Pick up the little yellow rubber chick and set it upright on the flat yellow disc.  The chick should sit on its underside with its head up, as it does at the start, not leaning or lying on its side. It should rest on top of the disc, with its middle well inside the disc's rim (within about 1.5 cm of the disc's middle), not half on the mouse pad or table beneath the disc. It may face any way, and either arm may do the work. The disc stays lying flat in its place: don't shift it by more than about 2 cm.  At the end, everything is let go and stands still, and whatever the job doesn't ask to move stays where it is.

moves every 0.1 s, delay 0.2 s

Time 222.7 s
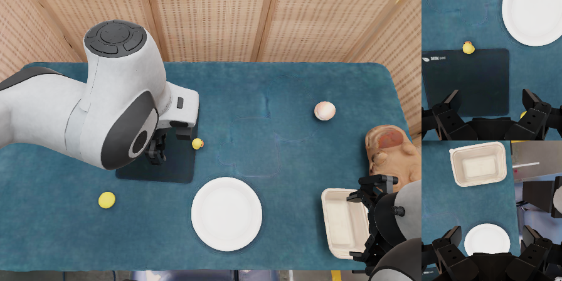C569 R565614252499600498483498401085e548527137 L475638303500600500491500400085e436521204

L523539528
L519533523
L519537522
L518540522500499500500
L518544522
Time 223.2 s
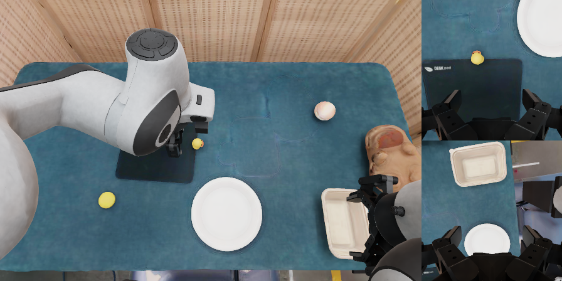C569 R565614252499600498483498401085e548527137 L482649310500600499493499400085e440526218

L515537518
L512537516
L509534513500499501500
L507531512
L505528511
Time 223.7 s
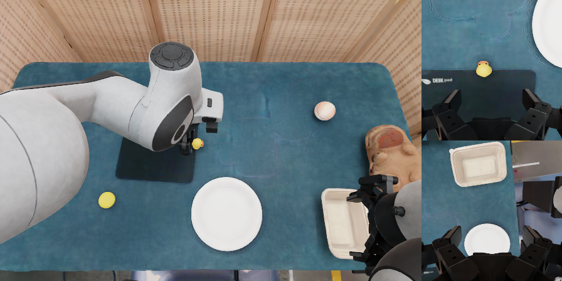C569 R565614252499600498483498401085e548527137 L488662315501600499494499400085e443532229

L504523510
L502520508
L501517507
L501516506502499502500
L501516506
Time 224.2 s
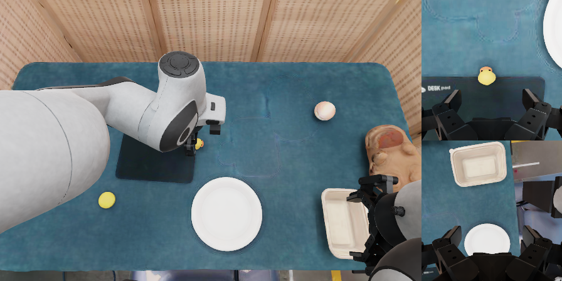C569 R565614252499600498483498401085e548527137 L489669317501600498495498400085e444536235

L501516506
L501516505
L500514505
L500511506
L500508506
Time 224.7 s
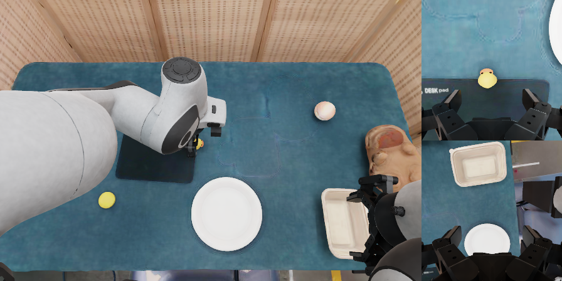C569 R565614252499600498483498401085e548527137 L490673317501600499495499400085e445537236

L500506506
L500506505
L500506504
L500506503
L500505503
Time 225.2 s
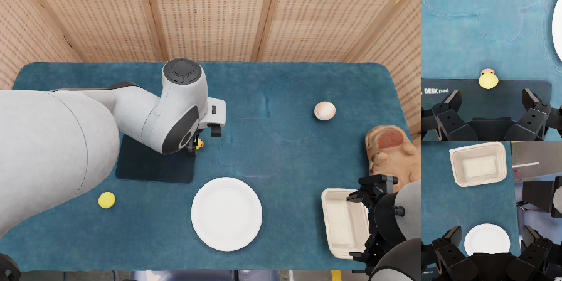C569 R565614252499600498483498401085e548527137 L490674317500600499495499400085e446538237

L500505503
L500504503
L500503503
L500503502
L500503502
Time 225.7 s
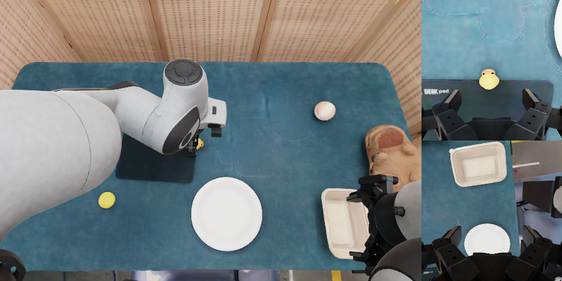C569 R565614252499600498483498401085e548527137 L490675318500600499495499400085e446538238

L500502501
L500502501
L500502501
hold
hold
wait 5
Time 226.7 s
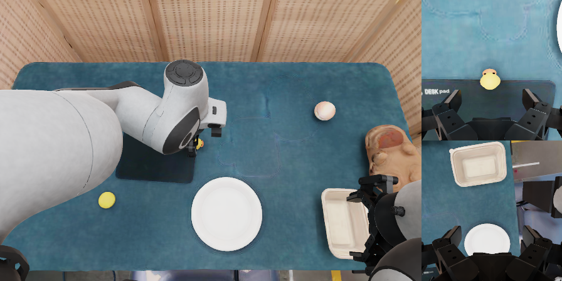C569 R565614252499600498483498401085e548527137 L490675318500600500495500400085e446539238

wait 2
L500501500500498503500
L500504501500497506500
L500508500500496509500
L501511500499496511500
L501516499498495512500
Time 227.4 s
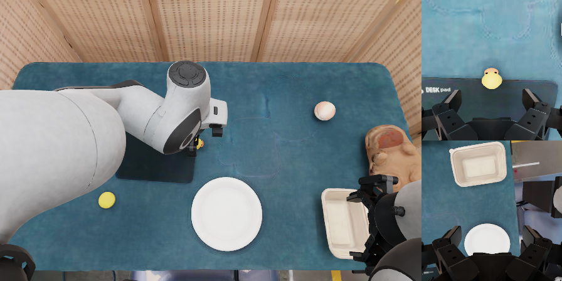C569 R565614252499600498483498401085e548527137 L489676319497600501497501400085e448540238

L500520500498495512500
L499521501498497509500
L498521501498498505500
L497517500497499503500
L495512500498499502500
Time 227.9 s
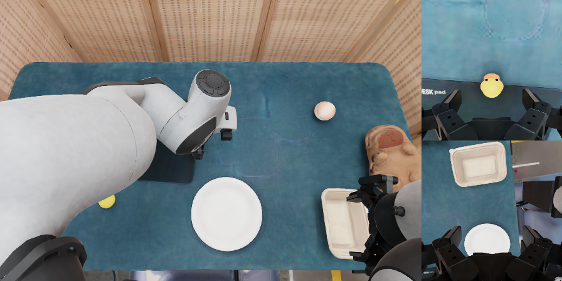C569 R565614252499600498483498401085e548527137 L491682319484599501502502400085e454544241

L496505501498499501460
L497501500499499501460
L499498500499500501460
L499497499499500501460
L499498499499500501460
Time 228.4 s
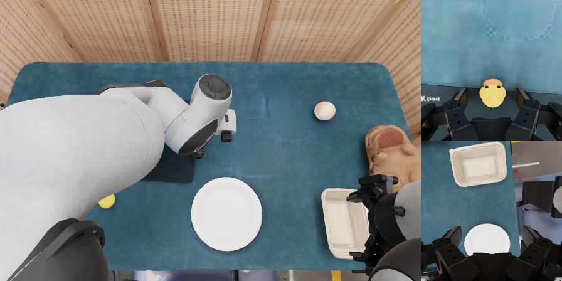C569 R565614252499600498483498401085e548527137 L490687319483599500503501400059e455547243

L498498498499500500460
L498499496498500501471
L498499496498500501471
L498499496498500501471
L498499496
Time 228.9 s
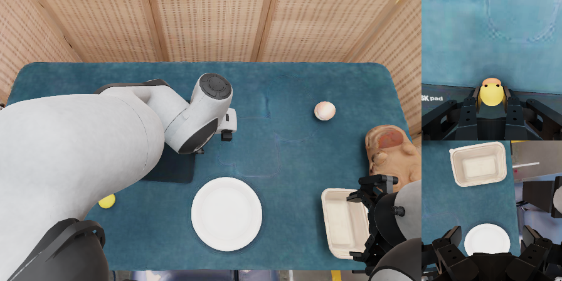C569 R565614252499600498483498401085e548527137 L490686320483599501503501400029e456547243

L498499496
L498499496
L498499496
L497493496
L497486496499500499490
L489475490499500498490
L481463485500500497490
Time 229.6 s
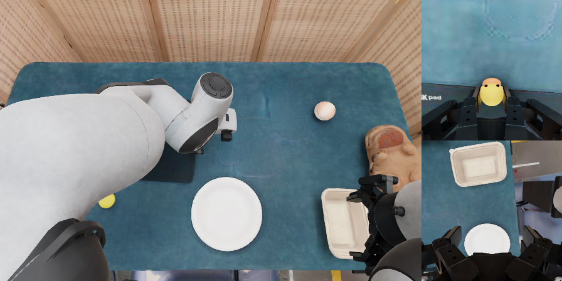C569 R565614252499600498483498401085e548527137 L490686319482598500503500400029e455546243

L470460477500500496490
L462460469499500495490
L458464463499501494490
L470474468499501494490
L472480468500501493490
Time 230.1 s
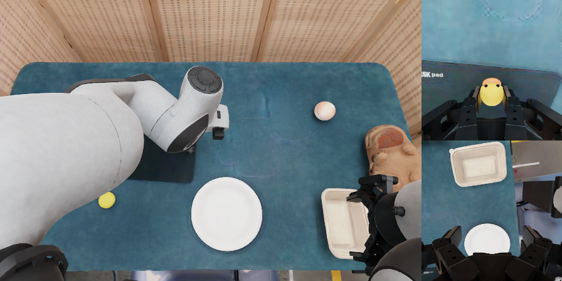C569 R565614252499600498483498401085e548527137 L482677317482598500503500400029e451540238

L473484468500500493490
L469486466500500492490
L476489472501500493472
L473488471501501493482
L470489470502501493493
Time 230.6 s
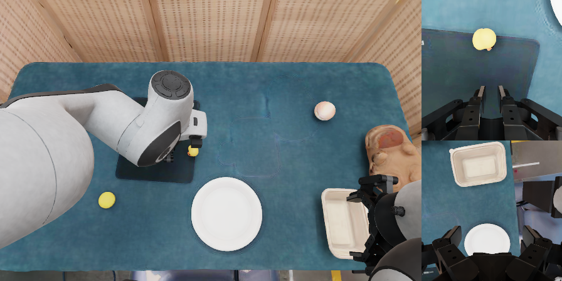C569 R565614252499600498483498401085e548527137 L469672308484599498504499400012e444532229

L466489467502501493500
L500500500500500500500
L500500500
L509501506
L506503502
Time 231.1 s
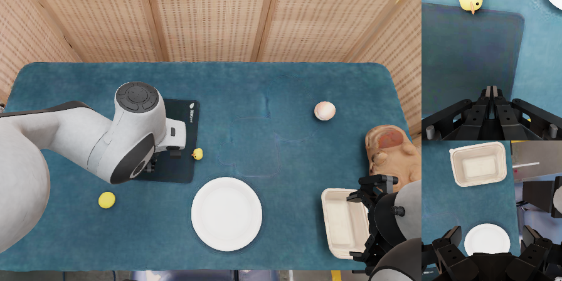C569 R565614252499600498483498401085e548527137 L460670302486599498503498400001e439528223

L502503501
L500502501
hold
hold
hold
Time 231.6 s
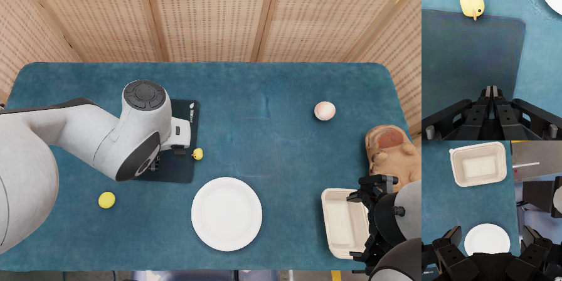C569 R565614252499600498483498401085e548527137 L462670302485599498503498400001e440528224

L503500501502503501540
L506500500503507502540
L512500499505513505540
L517500498506517506540
L523500497508520507540
L525501496508522507540
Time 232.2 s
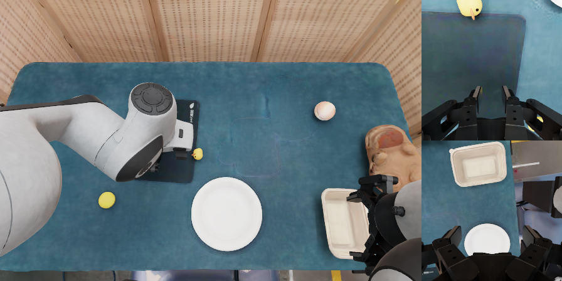C569 R565614252499600498483498401085e548527137 L462670303480598501495500400035e441528224

L524502495509523507531
L523502495508524508518
L522503494508524508505
L522503494508524508500
L522503494507524507500
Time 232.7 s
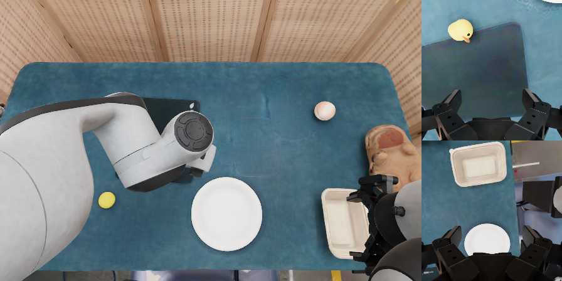C569 R565614252499600498483498401085e548527137 L471669303470593519465508407085e445529222

L522503493507524507500
L522504493506524507500
L522504493506524508500
L521505493506524508500
L521506494506524509500
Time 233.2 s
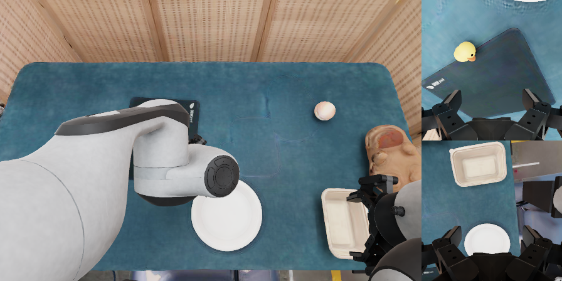C569 R565614252499600498483498401085e548527137 L479669304467586540437512424085e449529222

L519507495506523510500
L518507496506523510500
L518509498507523511500
L517511501507523511500
L514514505507523511500
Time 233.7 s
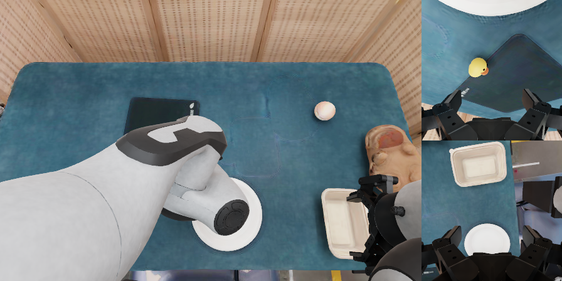C569 R565614252499600498483498401085e548527137 L488671304473577558414509449085e454531222

L510517507507523511500
L504521510504515508500
L499524511502508505500
L498519508500503502500
L498518509
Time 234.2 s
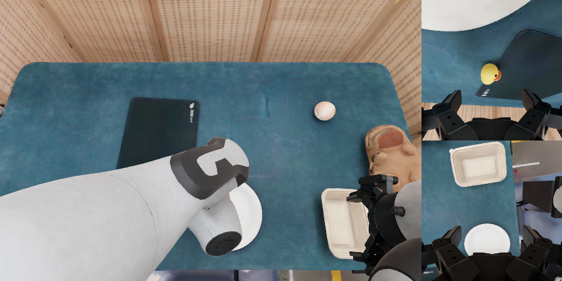C569 R565614252499600498483498401085e548527137 L492675306482567572403501475085e458534225

L498516507
L498514506
L497514505
L497513504
L496513503
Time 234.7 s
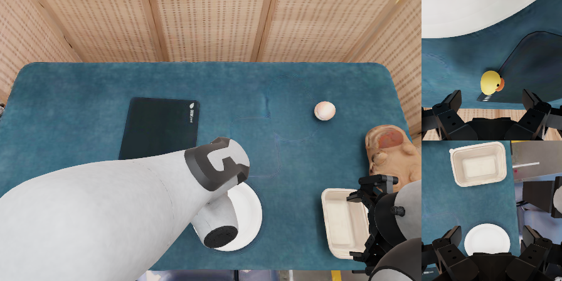C569 R565614252499600498483498401085e548527137 L492680310483566573403500477085e461538229

L496511502
L496510502
L496510503
L497508501
L497507500
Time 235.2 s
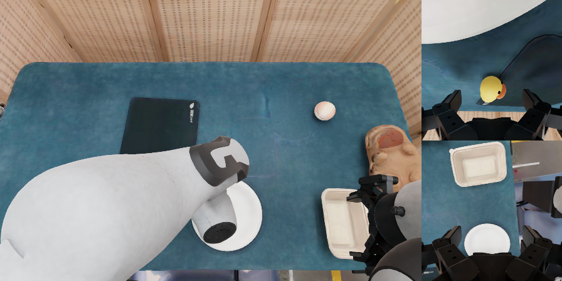C569 R565614252499600498483498401085e548527137 L492683312483566573403500477085e463541231

L497505498
L497504498
L497503497
L497503497
L497503497
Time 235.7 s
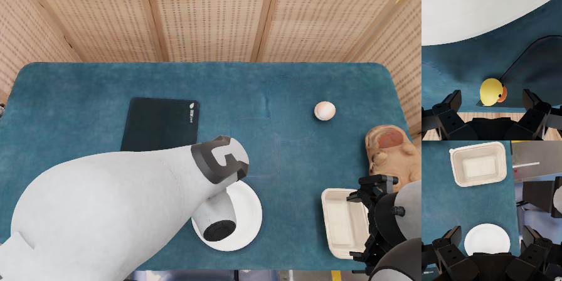C569 R565614252499600498483498401085e548527137 L491684313483566573403500477085e463542232

L497503497
L497503497
L497503497
L498503497
L499502497
L500501497
L501501497
L501500497
L501500498
L500500498
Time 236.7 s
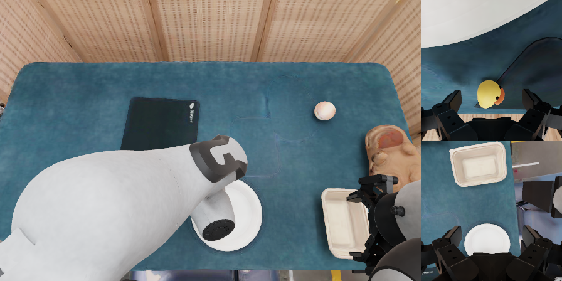C569 R565614252499600498483498401085e548527137 L491685312482567572403500476085e463542233

hold
hold
L500500498
L500500498
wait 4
L501500499500500500487
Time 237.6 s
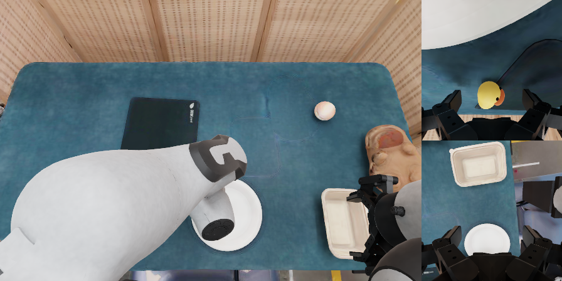C569 R565614252499600498483498401085e548527137 L491685312483567572403500477085e463542233

L502502498500500500487
L502503498500500500476
L502503498500500500487
L502503498500500500460
L502503498500500500460
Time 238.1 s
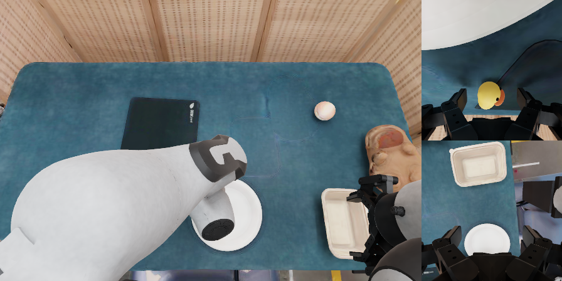C569 R565614252499600498483498401085e548527137 L491686312483567572403500477065e463542233

L502503498500500500460
L504503498500500500460
L505503497500501500472
L504503497500500500472
L503503498500500500472
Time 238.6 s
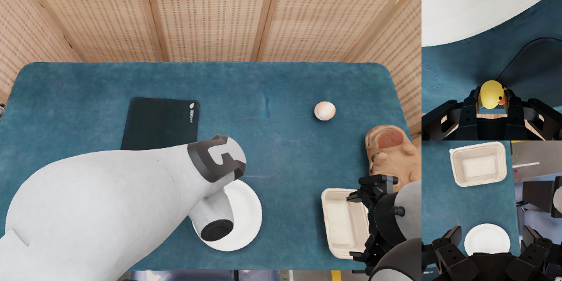C569 R565614252499600498483498401085e548527137 L490685312483567572403500476028e462541233

L503503498
L503503498
L503503498
L503503498
L503503498
L503503498
L503503498
L503503498
L503503498
L503503498
L502503498
L502504498
L502503498
L502503498
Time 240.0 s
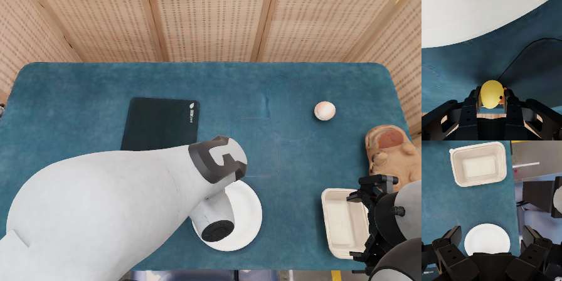C569 R565614252499600498483498401085e548527137 L491685312483567572403500476028e463541233

L502503498
L502503498
L502503498
L502503498499500500521
L502503498499500500521
L502503498499500500521
L500503499499500500513
L496502501
L495502502
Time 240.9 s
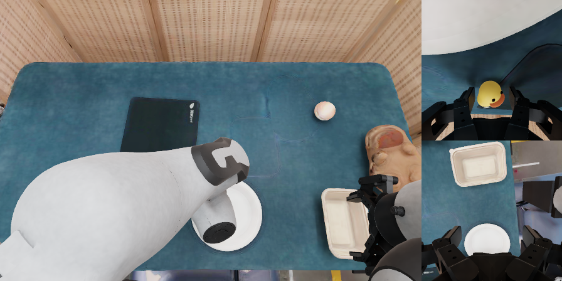C569 R565614252499600498483498401085e548527137 L492685311483567572403501477049e463541233

L495502502
L495502502
L495502502
L495502502
L495502502
L496502499
L496503497
L497503496
L497503495
L497503495499499501460
L497503495499499501460
L497503496499499501460
L504501496499500500468
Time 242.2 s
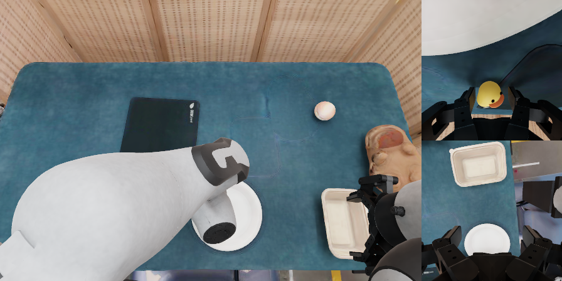C569 R565614252499600498483498401085e548527137 L491685311483567572403500477040e463541233

L505500496499501500471
L505500496499501500471
L505500496499501500471
L505500496
L505500496
L505500496
L505500496
L505500496
L505500496
L505500496
L505500496
L505500496
L505500496
L505500496
L505500496
L505500496
L505500496
L505500496
L505500496
L505500496
L504493497
L502486497
L503479497496501499490
L502472497493501498490
L499469499488500497490
